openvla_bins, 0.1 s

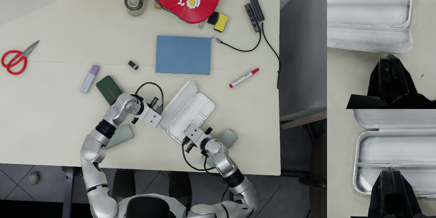R 87 89 1336, -58 -32 75, 61 -78 14, 0. L -26 23 1306, 55 27 79, -55 83 10, 0. Camera 1372, 0 -10 -100

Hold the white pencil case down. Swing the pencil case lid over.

128 128 128 128 128 128 0 128 128 128 128 128 128 0
